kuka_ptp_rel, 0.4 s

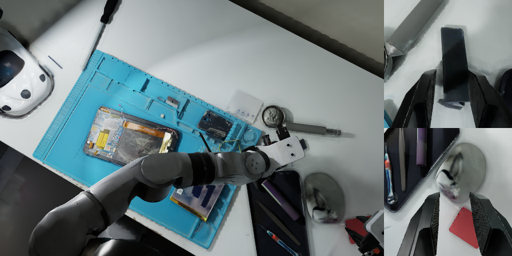R joints -62 -80 86 49 61 -24 78, 268 -298 109, 18 56 -81, 94 -33 -1, 27. L joints -73 -6 -77 58 -76 23 16, 355 -132 10, 56 -43 -71, -63 -77 -3, 28. Camera 153 0 861, 17 9 -98, 49 -87 0

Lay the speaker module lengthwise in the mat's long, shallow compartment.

R: GRIP(27.1)
L: PTP_REL {A1 -1.68, A2 4.67, A3 2.83, A4 -10.18, A5 -2.58, A6 5.27, A7 6.14}
L: GRIP(0.0)
